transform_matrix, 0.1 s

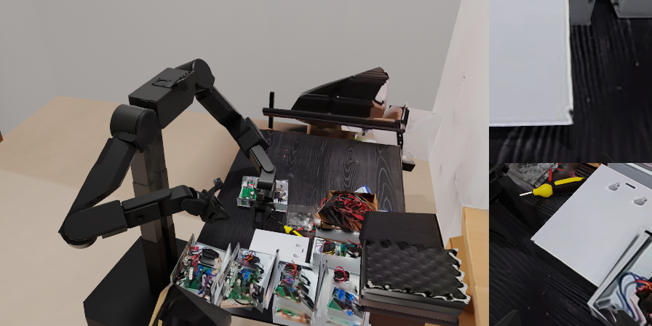R 417 -184 238, 55 56 -62, 71 -70 0, 49. L 476 -9 53, 12 -82 -55, -99 -15 0, 34. Base. Camera 931 -1243 1244, -32 76 -56, 92 38 0
right matrix: 0.436 0.710 0.553 0.417 0.442 -0.704 0.556 -0.184 0.784 0.002 -0.621 0.238; gripper: 0.049
left matrix: 0.079 -0.989 0.125 0.476 -0.549 -0.147 -0.823 -0.009 0.832 -0.003 -0.554 0.053; gripper: 0.034
base: 0.000 0.000 0.000

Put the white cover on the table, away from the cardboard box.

right matrix: 0.435 0.710 0.553 0.417 0.443 -0.704 0.555 -0.184 0.784 0.004 -0.621 0.238; gripper: 0.050
left matrix: 0.074 -0.991 0.112 0.472 -0.560 -0.134 -0.818 -0.024 0.825 -0.002 -0.564 0.040; gripper: 0.035
